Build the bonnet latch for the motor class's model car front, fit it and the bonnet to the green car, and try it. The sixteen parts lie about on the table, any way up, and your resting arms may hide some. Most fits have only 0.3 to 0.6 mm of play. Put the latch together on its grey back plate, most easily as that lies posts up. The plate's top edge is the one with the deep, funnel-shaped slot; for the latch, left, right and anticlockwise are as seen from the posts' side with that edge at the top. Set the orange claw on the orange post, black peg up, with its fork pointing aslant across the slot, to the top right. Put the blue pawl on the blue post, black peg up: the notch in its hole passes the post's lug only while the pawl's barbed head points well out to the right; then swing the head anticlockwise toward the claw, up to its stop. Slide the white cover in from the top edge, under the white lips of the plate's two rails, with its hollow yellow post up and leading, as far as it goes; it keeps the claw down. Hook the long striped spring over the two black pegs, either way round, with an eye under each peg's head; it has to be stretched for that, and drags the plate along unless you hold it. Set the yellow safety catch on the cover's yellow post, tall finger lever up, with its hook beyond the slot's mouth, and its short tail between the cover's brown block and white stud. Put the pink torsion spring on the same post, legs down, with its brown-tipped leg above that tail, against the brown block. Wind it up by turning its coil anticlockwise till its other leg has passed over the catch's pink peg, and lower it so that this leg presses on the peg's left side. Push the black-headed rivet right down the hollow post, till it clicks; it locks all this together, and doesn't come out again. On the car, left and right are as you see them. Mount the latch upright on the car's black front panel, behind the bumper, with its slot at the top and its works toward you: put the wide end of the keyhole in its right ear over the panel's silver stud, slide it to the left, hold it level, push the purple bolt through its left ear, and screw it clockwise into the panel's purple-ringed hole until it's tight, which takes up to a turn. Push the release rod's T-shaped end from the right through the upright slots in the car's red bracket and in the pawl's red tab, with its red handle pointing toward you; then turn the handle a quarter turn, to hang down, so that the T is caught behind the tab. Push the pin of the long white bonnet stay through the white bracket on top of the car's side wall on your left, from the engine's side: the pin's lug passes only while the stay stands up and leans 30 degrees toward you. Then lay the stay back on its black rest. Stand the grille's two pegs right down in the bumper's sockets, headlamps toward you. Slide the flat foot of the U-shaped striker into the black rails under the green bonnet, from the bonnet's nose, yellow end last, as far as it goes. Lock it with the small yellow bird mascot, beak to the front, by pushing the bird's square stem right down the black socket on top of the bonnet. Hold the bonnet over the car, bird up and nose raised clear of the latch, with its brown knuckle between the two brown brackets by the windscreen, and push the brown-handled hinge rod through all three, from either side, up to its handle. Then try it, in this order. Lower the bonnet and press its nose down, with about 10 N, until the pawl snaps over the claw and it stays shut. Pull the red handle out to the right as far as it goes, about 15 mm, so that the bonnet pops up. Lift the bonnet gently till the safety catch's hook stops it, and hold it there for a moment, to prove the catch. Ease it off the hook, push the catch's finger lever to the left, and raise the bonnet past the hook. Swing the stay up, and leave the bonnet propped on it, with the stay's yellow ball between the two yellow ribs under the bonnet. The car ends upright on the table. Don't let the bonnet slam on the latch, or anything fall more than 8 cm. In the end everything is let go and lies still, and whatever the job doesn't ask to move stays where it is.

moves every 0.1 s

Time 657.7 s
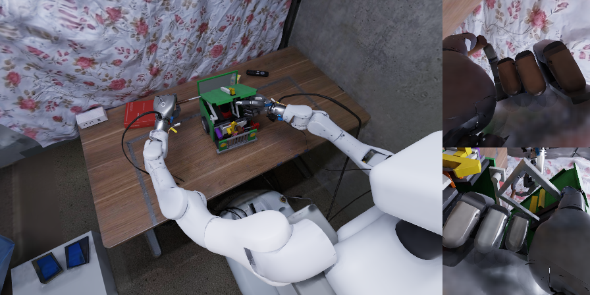C559 R513678411407499463531445423063e647684339 L446698430503573569468435569013e472656295

L505499502
L504500501
hold
hold
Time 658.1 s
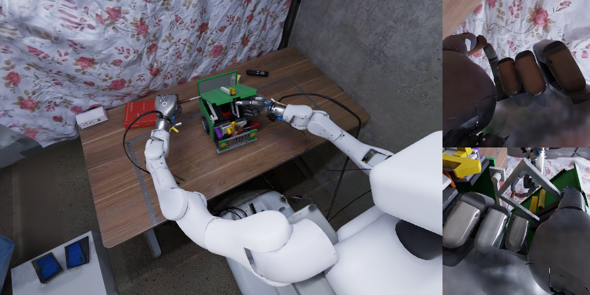C559 R513678411407499463531445423063e647684339 L447698430503573569468435569013e472657295

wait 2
L507500502
L513500505
L517500506
L518500507
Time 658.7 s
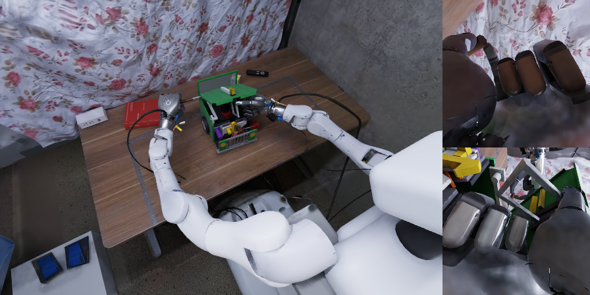C559 R513678411407499463531445423063e647684339 L452698432502573569468436569013e473659293

L519500507
L520500507
L520500507
L520500507
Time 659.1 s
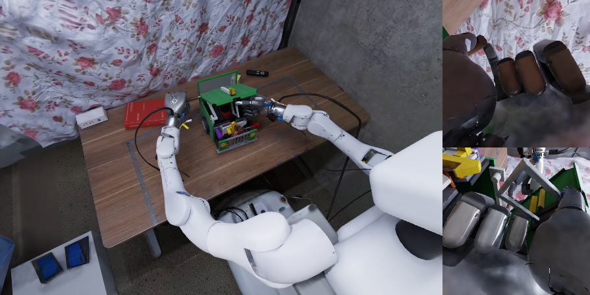C559 R513678411407499463531445423063e647684339 L458698434502573569468436569013e474661292

L520500507
L518500507
L514500505
L509499503
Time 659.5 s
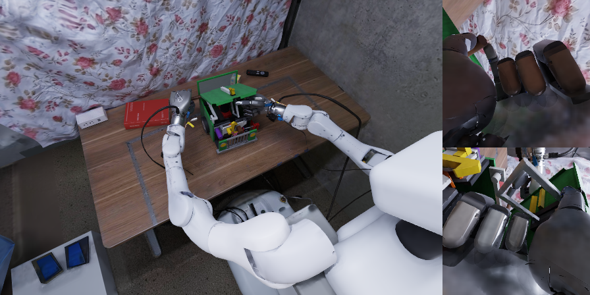C559 R513678411407499463531445423063e647684339 L463698436502573569468436569013e476663292

L507499502
L506500502
L506501502
L506500502
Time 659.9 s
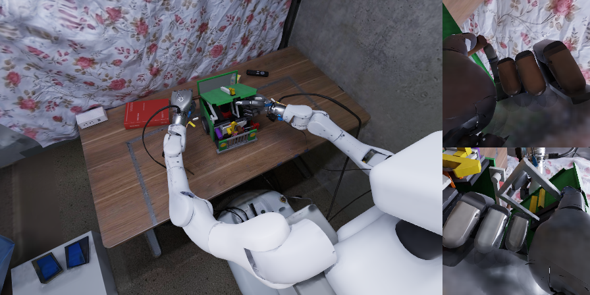C559 R513678411407499463531445423063e647684339 L464698437502573569468436569013e476663292

L505500503
L505500502
L505499502
L506499502
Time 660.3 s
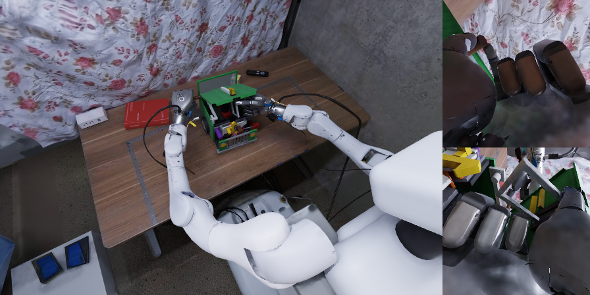C559 R513678411407499463531445423063e647684339 L465698437502573569468436569013e477664292

L507500501
L506500502
L506501503
L506500503
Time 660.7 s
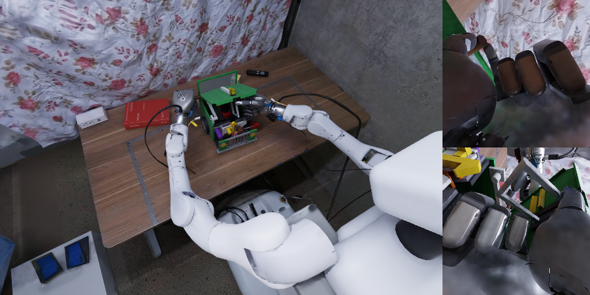C559 R513678411407499463531445423063e647684339 L466698437502572569467435569013e477664292

L505499502
L506499502
L506500502
L505500502
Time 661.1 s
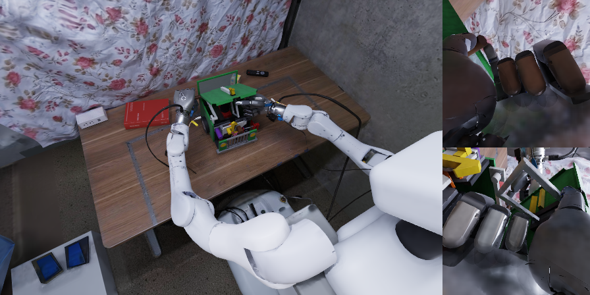C559 R513678411407499463531445423063e647684339 L467698438502573569468436569013e477664292

L504500502
L503500501
L503500501
L503500501
L503500501
L503500501
L503500501
L502500501
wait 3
L503500501
L505500502
L507500502
L509500503
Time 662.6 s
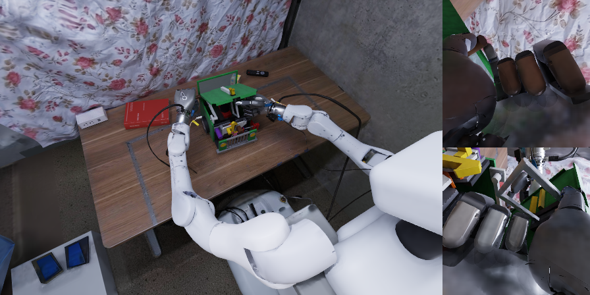C559 R513678411407499463531445423063e647684339 L467698438502572569467435569013e478664292

L510500503
L511500503
L511500502
L510500502
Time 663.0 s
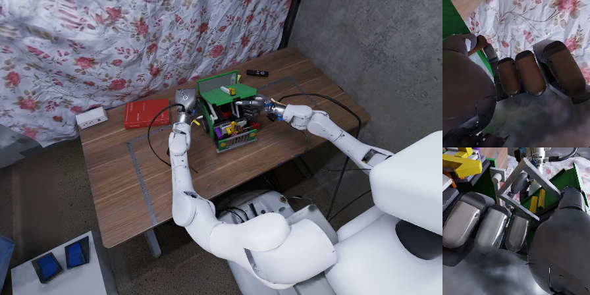C559 R513678411407499463531445423063e647684339 L468698439501573569467435569013e478665292

L509500502
L508500501
L508500501
L508500501
L508500501
L508500501
L508500501
L508500501
L508500501
L508500501
L508500501
L507500500
L507499499
L507499500495501497490
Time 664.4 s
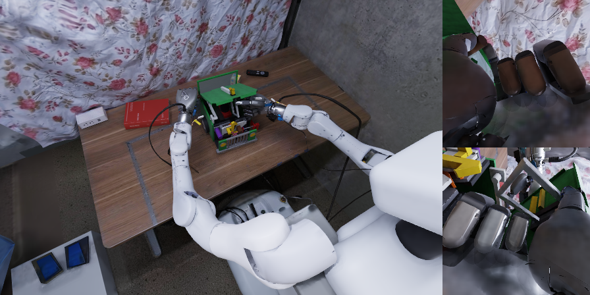C559 R513678411407499463531445423063e647684339 L469698439502574568467437570013e478665292

L504500500491500496490
L502499499490501496490
L501499498490501496490
L501499498490501496490
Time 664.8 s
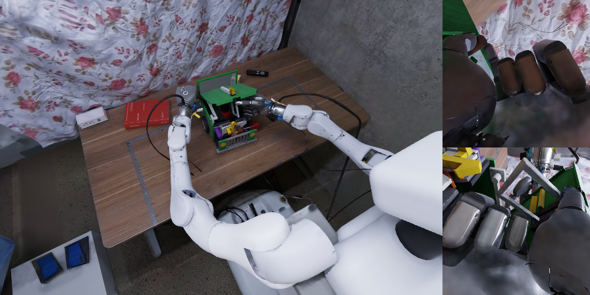C559 R513678411407499463531445423063e647684339 L470698439507582556463450578013e477663292

L501499499490501496490
L501499499499501499490
L502499499507500503490
L502500498510500504490
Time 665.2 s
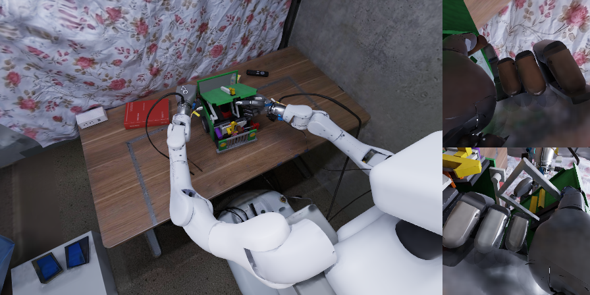C559 R513678411407499463531445423063e647684339 L470698439506582557464449578013e476663292

L502501498510501504490
L503501499510501503490
L503501499510500503490
L503500499506500502490
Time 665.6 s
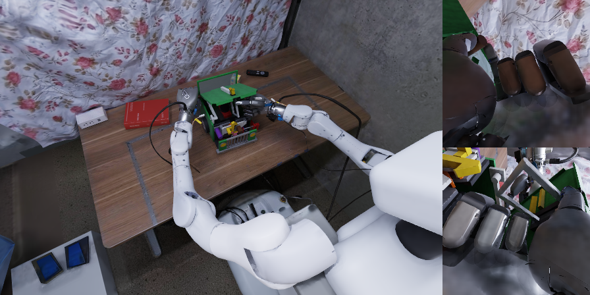C559 R513678411407499463531445423063e647684339 L470698439502574568467437570013e478665292

L503500499
L503500500
L503500500
L503500500
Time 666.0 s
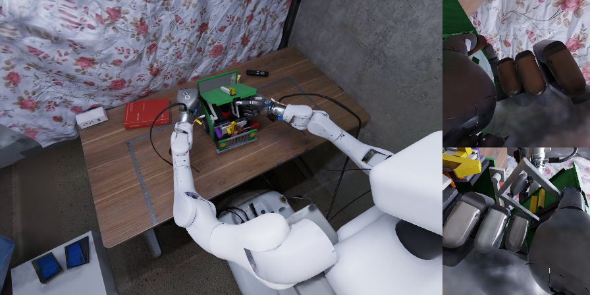C559 R513678411407499463531445423063e647684339 L470698439502573568467436569013e478666292

L502500500
L502500499
L502500499
L502500499
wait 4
L503500500
L504500501
L504500500
L504500500
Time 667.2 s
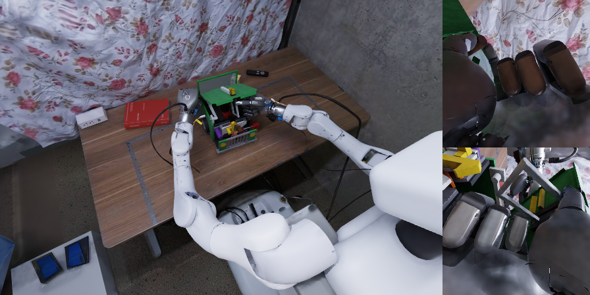C559 R513678411407499463531445423063e647684339 L470698439502573568467436569013e479666292

L503500500
L503500500
L503500500
L503500500
L503500500
L503500500
L503500500
L503500500
L503500500
L503500500
L503500500
L502500500500501500516
L501500499500501500516
L501500499500501500510
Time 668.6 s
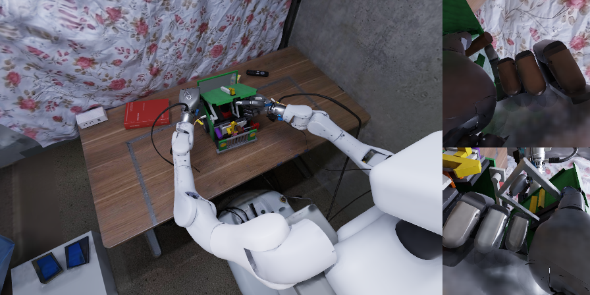C559 R513678411407499463531445423063e647684339 L473698439504573568468436570022e478666291

L494500500
L482494491
L471489482
L462480469501499508500
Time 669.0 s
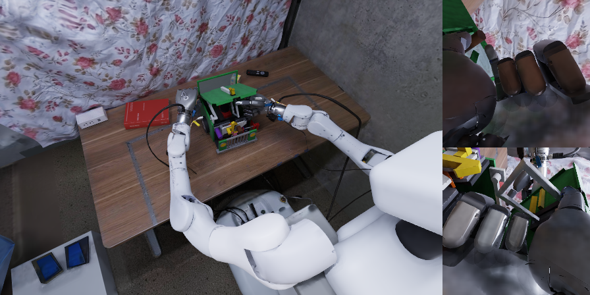C559 R513678411407499463531445423063e647684339 L468695434503573569470435570023e475665287

L464474461501500516500
L470470459500501519506
L474469460500501520506
L479469462501501520506
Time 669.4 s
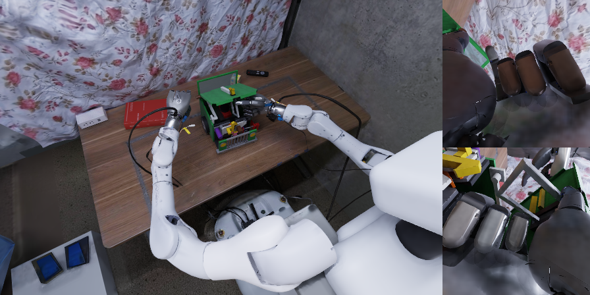C559 R513678411407499463531445423063e647684339 L460684419487571569490430570028e465659270

L483471464501501520500
L492474468501502520500
L498475471501502520500
L507477476501502520505
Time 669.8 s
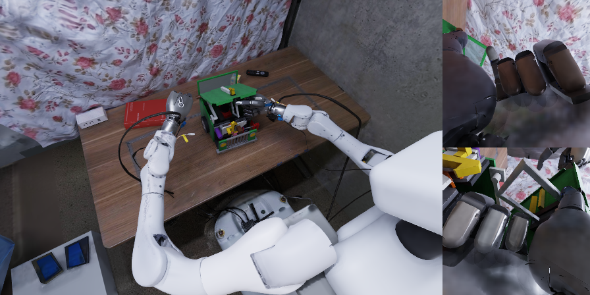C559 R513678411407499463531445423063e647684339 L460674406471564571514429570031e460651256

L513479479501502520505
L522482484501502519500
L526484487501502519500
L518488492501501512500
